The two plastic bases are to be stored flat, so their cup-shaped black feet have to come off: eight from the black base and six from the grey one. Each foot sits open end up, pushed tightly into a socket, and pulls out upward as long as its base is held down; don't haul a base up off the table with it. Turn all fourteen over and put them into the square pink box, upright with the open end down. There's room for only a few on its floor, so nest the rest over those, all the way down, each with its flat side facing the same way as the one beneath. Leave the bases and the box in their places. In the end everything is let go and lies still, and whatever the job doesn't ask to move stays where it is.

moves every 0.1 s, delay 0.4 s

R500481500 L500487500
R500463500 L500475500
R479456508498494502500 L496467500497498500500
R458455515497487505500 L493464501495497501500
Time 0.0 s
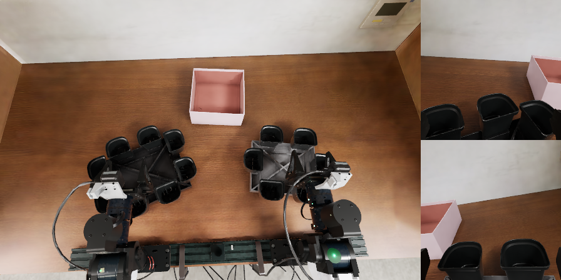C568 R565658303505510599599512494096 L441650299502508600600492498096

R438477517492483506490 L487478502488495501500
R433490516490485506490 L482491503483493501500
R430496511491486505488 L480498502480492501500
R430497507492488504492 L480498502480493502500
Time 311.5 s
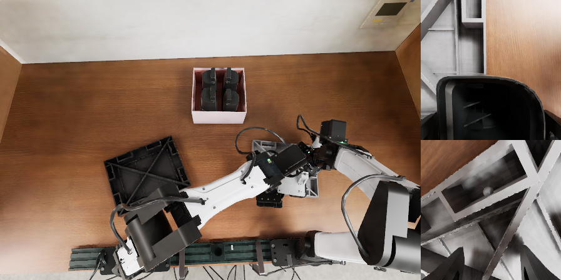C568 R564698303479596519578528444042 L546684280532594491487495401074

R504531466484501497500 L500498502501500500488
R504531466484501497500 L500498502501500500494
R504531466484501497500 L508478506503500494494
R504531466484501497500 L515457510506500489494
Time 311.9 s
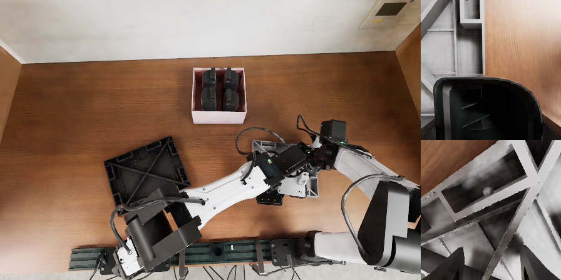C568 R564698303479596519578528444042 L546684280532594491486495401061

R504531466484501497500 L517449510506500487504
R504530466484501497500 L519440510507500486500
R504530466484501497500 L517430509507500486500
R504531466484501497500 L515421508507500486500
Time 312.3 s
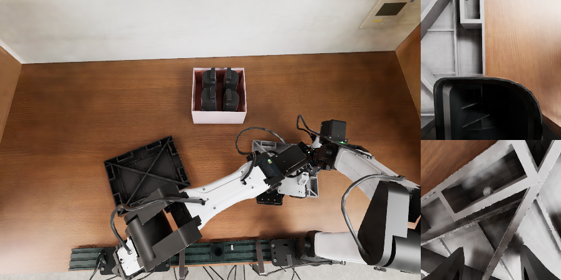C568 R564698303479596519578528444042 L546684280532594491486495401061

R504531466484501497500 L509419510503499484500
R504531465483501497500 L495432509497497487500
R504509494496501498500 L489465506489498483500
R504487522508501499500 L488486509485498476500
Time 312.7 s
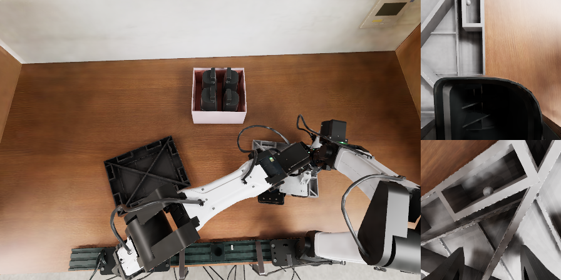C568 R564698303479596519578528444042 L548678281534594492486496401061

R503469516506501500500 L485489505484501470500
R503449511504501500500 L481485496484504468500
R489439518501500509500 L479475491487508465500
R476441530501500517500 L475468488489509463500
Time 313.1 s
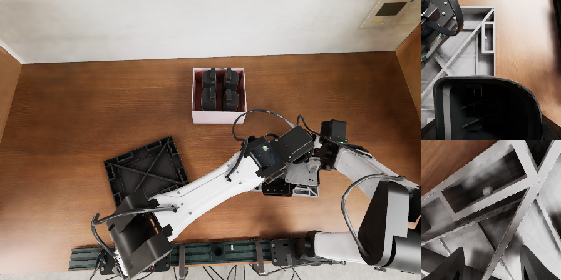C568 R564698303479596519578528444042 L549662285548587492488497401061

R462446534498500527500 L468465488493511462500
R452449532495499533500 L462465488496512462500
R448446531494500537505 L457463492503511464500
R448442531494501539505 L455462496509510465500
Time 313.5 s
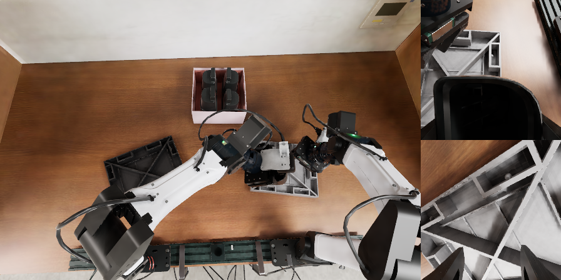C568 R563684304475595518577531444042 L545662289574566484487491401061

R450439530492502540505 L457467508515507471500
R452439529490502541500 L460476517516503477500
R455440529488502541500 L464469534522497481500
R459440529487503541500 L467465547524491484500
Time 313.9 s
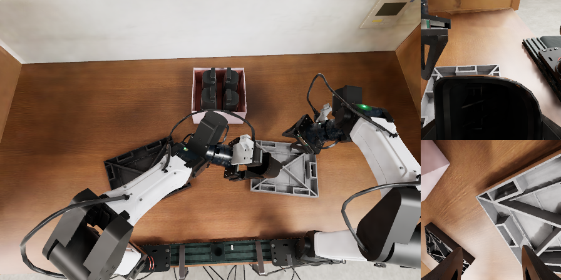C568 R550666313447584514564550441045 L534653293593532482480503402061

R460448524488503536500 L468471546522489488500
R461454517489503531500 L469475541520488490500
R466471506489502521500 L482485529513492493500
R472484499489502513500 L495495520506494495500
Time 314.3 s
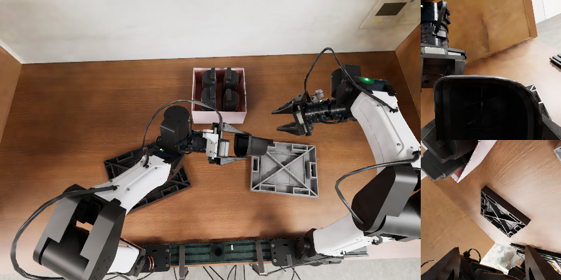C568 R538646322420559508540563434049 L523640304599507490488541410061

R482493494490502508500 L500499512500497498500
R490494493491501505500 L499498509498497499500
R495493495494500503500 L498494507
R496495497497500502500 L498495506
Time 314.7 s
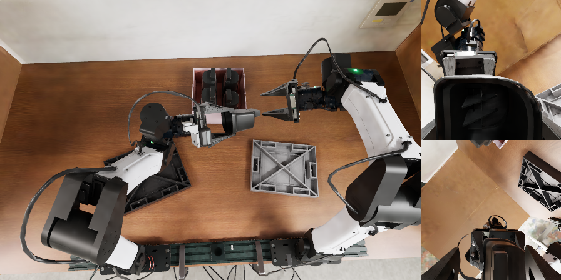C568 R528633328407536507521567429049 L516632316600495502504564423061

R496495498 L498495505
R496495497 L498495505
R497496497 L499496504
R498498498 L499497502
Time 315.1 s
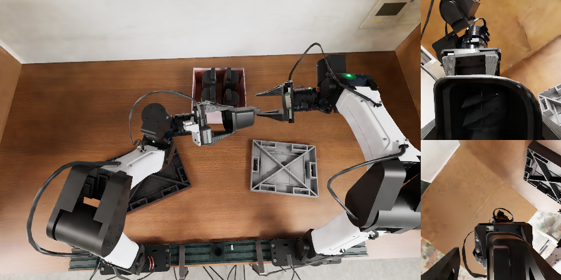C568 R526633327406533507517563424049 L516633318600495503506564424061

R499499499 L499498501
L499498500
L499498500
L499498500
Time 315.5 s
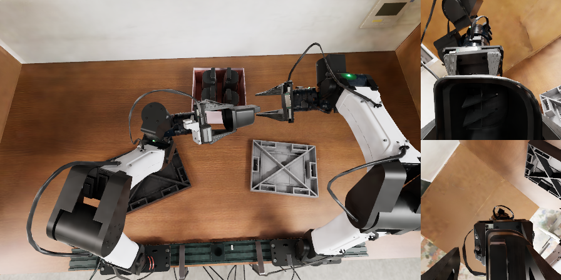C568 R525631327406532506516562423049 L516633319600494504507564423061

L499498500
L499498500
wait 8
R494501496500499501500
R488501491500499503500
R486500491498500502484
R488497492496500502484
R493498496495501501492
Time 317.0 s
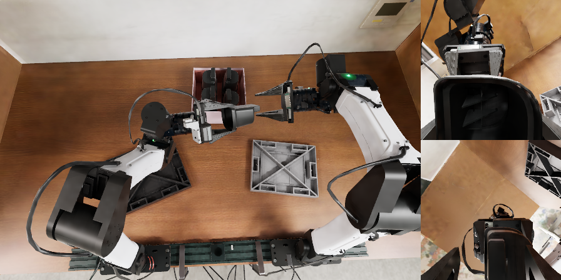C568 R525631326405532506516563424049 L516633319600494504507563422061

R497500499496501501500
R500501500496501501500
hold
hold
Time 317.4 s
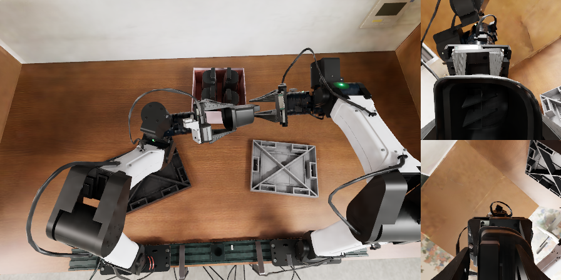C568 R521631324405531506516565426033 L516632319600494504507563423061

hold
R500501500499500500467
R500501500499500500467
R500501500499500500489
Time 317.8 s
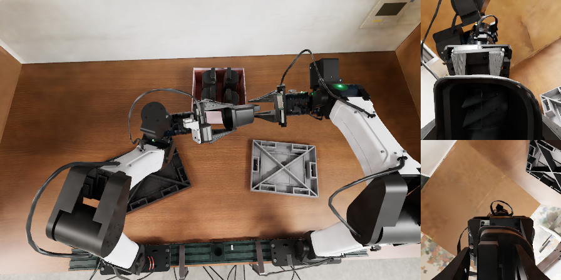C568 R520631324405530506515563424033 L516632319600494504507563423061

R500501500499500500489
R500501500499500500489
L501500500501500500514
L501500500501500500514
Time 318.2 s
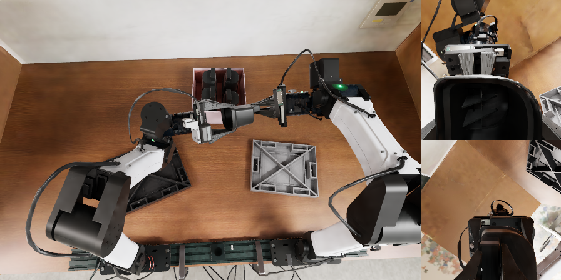C568 R520631324405530506515563424012 L516632319600494504507562422061

L501500500500500500509
hold
hold
hold
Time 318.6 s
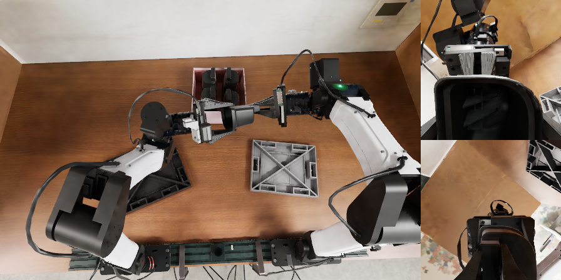C568 R520631324405530506515563423012 L516632319600494504507563422069

R512501507501501500490 L484495496499499500521
R523500512 L468490492499497499521
R518491526516496488490 L451485501492487499511
R510481537533491476490 L445488512482479498500
R503473539545487466490 L449486525479475496500
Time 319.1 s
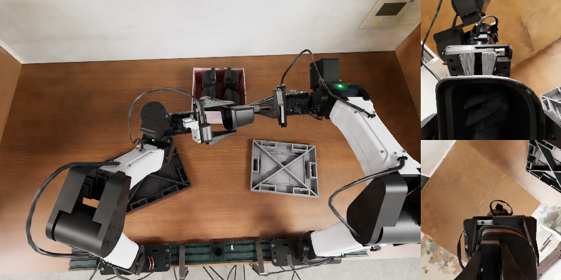C568 R520631323405530505515561422012 L516632319600494505507563423079

R502473536547485460490 L455485534481474495500
R505483534544486457490 L465495534482478496500
R508493534542488455490 L472498531486481497500
R508506537538490453490 L482498520492488497500
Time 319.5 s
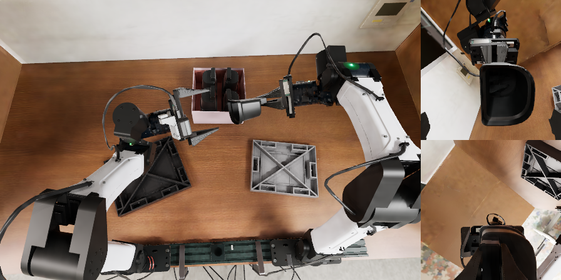C568 R524627328409540505525564427012 L501623322598494521520559422095

R507513539534492453490 L490499511496493498500
R503525543530494452490 L495501506497497498500
R500532546528496452490 L497501504497499499500
R495545546525497451490 L497501503497499499500
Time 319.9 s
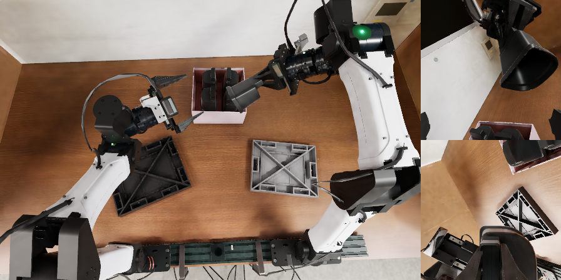C568 R522621335429568516560571464012 L490621332590497543539545420095

R492554542522498450490 L497501502
R491548535521501453490 L498502502
R492541529520503455490 L499502501
R503529521517505467490
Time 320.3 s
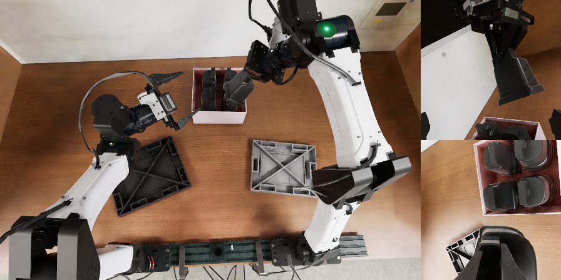C568 R517631345459585533588546490012 L489621333589497546543544421095

R512522515513505478490
R519514510507505485490
R519500507506504490490
R514489508507504494490
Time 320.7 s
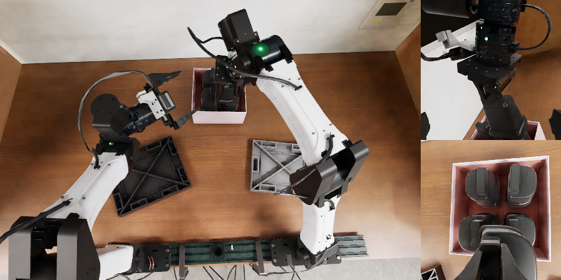C568 R509647354491586550599510501012 L488621334588497547543542420095

R513489506506503495490
R512488506505503495490
R512488506505503496490
R509488505505502497490
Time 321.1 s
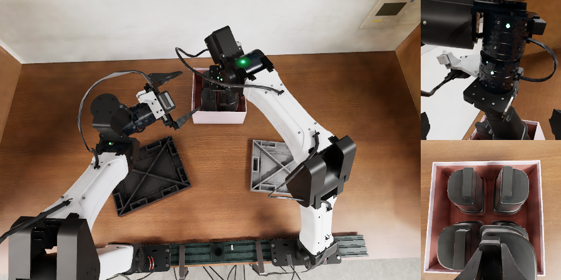C568 R510655355502585553600498499012 L488621334588497547543542420095

R506489503504501498490
R504491502
R502494501
R501498501
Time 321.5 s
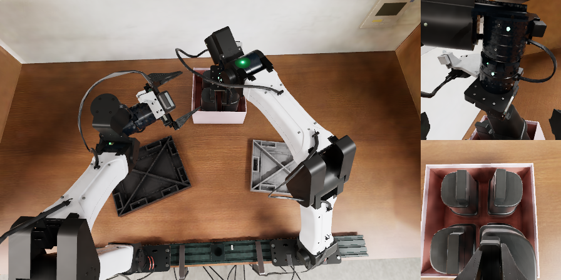C568 R512654356505584555600495498012 L488621334588497547543542420095

hold
hold
R504503502499500502490
R508505503497500503490
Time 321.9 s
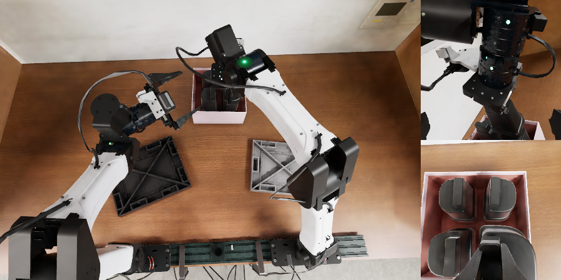C568 R513652357507582557600493497012 L488621334588497547543542420095

R506508499499499504490
R501510495502498504490
R494514493502497504490
R491516495501497503490
R492514496499497502490
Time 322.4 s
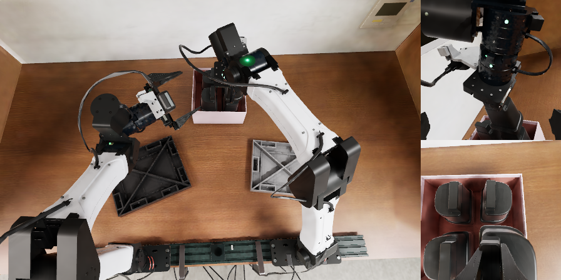C568 R515652358507581558600494496012 L488621334588497547543542420095

R493512494498497501490
R493507495498497501490
R493505495498497501490
R493504495498497502490
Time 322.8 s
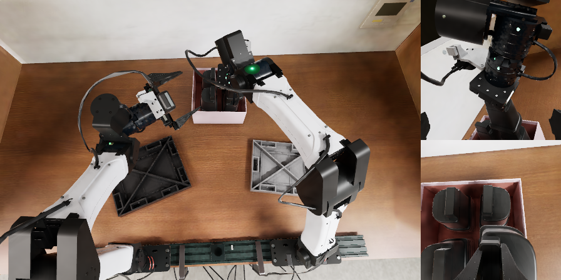C568 R516655359505578562600498495012 L488621334588497547543542420095

R492504495498497502490
R493503496499498501490
R494502497
R496502498
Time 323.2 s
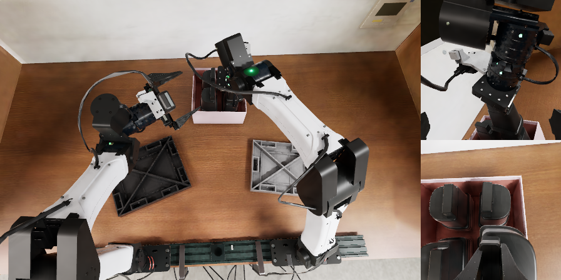C568 R516656359505578562600497496012 L488621334588497547543542420095

R498501499
hold
R500502500499500500490
R500505500
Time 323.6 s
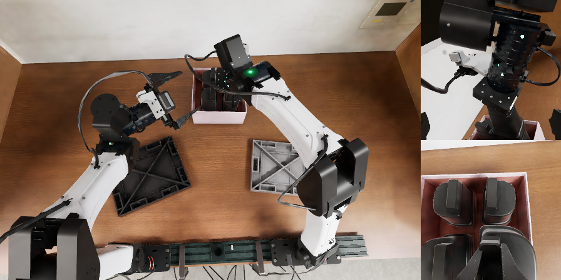C568 R514657358503579561600498497012 L488621334588497547543542420095

R500508501498500499490
R501511501
R501513502497500499490
R501516502497500498490
R501519502496501498490
R502522503496501497490
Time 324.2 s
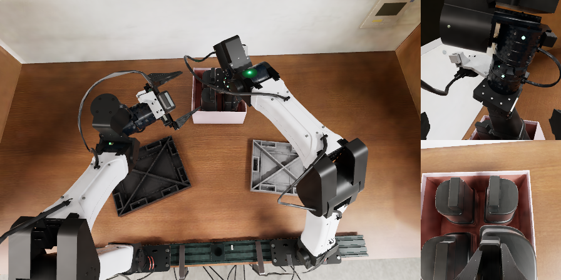C568 R514657358502579561600499498012 L488621334588497547543542420095

R502524503495501497490
R502527503495501497490
R502528504495501497490
R502531503494501497490
R502534503493501496490
R502535503493501496490
R502534503493501496490
R503533503494501496490
R503530503494501497490
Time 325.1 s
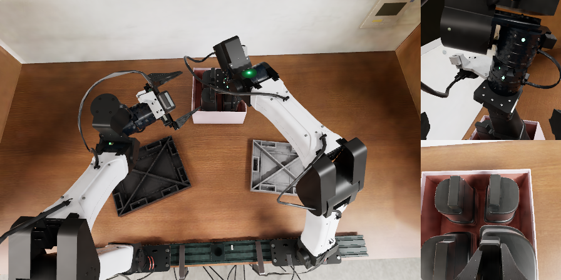C568 R514658358502580560600499498012 L488621334588497547543542420095

R503530502494501497490
R502532502494501496490
R502533502494501496490
R501531502494501497490
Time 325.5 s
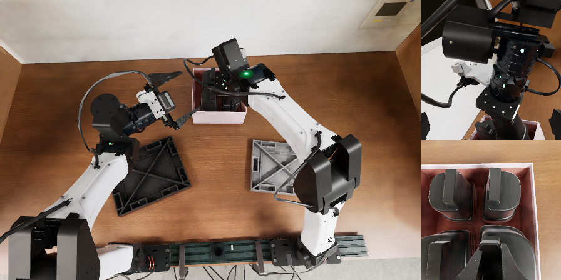C568 R514662358503581558600497498012 L488621334588497547543542420095

R500528502495501497490
R500525502496501497490
R500524502496501498490
R500524502496501498490
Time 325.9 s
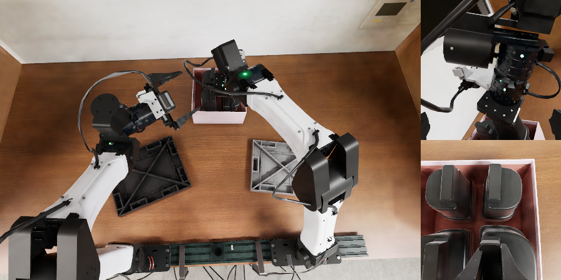C568 R514663358503582557600497499012 L488621334588497547543542420095

R500525501496501497490
R500525501496501497490
R501521500496501498490
R501513500
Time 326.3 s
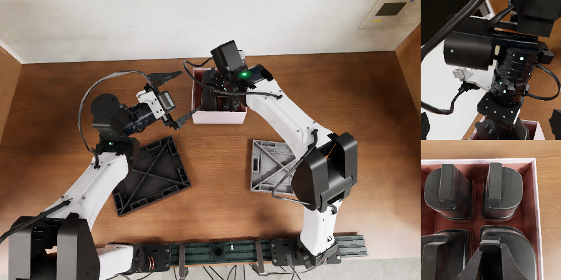C568 R514664358503582557600497499012 L488621334588497547543542420095

R501504500
hold
hold
R501501500500501500529
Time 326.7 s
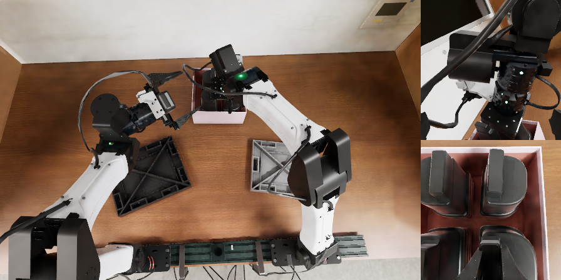C568 R513669358505584554600495499012 L488621334588497547543542420095

R501501500500500500529
R501500501500500499520
hold
hold
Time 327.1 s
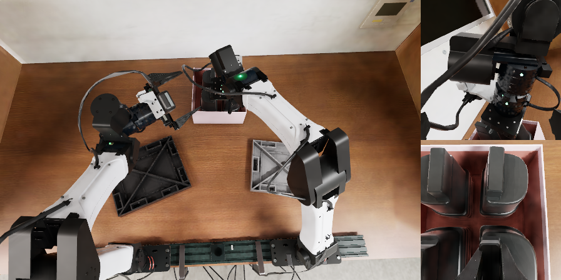C568 R513670358505584554600495499016 L488621334588497547543542420095

hold
R499483503502500501500
R498467506504500502500
R498454507505500503500
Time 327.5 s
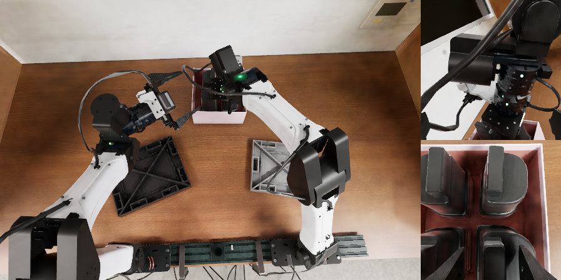C568 R514670358505584554600495499039 L488621334588497547543542420095

R498447507506500503500
R500448502503500502500
R501446500
R499451501503500501500
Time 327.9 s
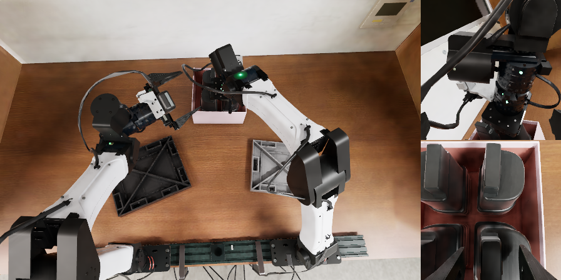C568 R514668357506585553600494499039 L488621334588497547543542420095

R499459501
R498475503
R497485503
R498491502
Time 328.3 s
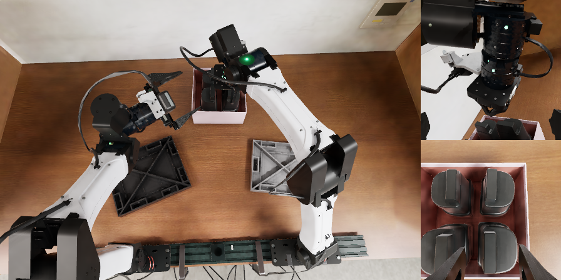C568 R515653356506585553600494499039 L488621334588497547543542420095

R498493501
R498492502
R498492501
R498493501
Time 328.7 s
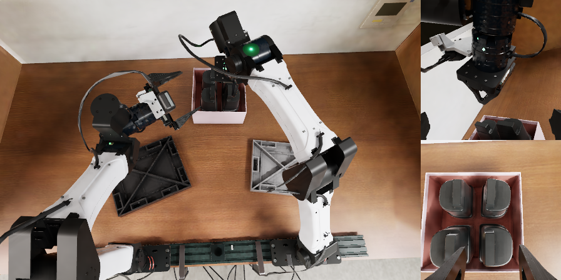C568 R515647357506584553600494498039 L488621334588497547543542420095

R499495500
R499496500
R500498500
hold
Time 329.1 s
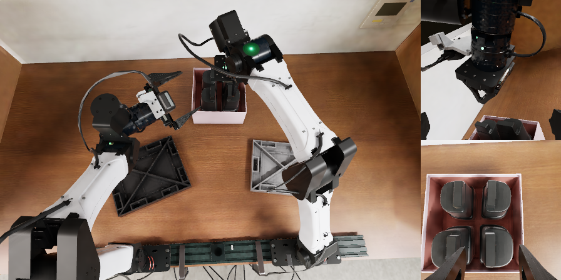C568 R514646357506584554600494498039 L488621334588497547543542420095

hold
hold
hold
hold
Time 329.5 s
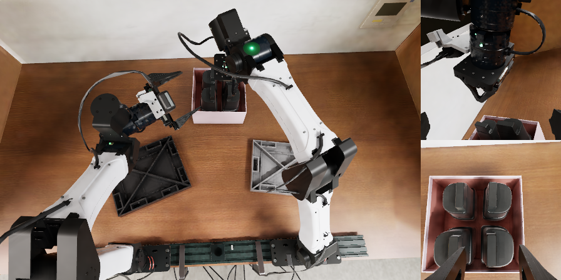C568 R514645357506584555600494498039 L488621334588497547543542420095

hold
hold
hold
hold
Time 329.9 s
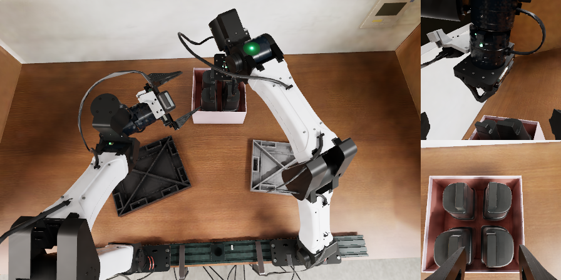C568 R514645357506584555600494498039 L488621334588497547543542420095

hold
hold
hold
hold
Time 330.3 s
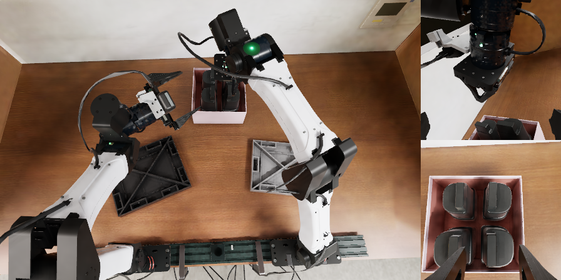C568 R514645357506584555600494498039 L488621334588497547543542420095

done
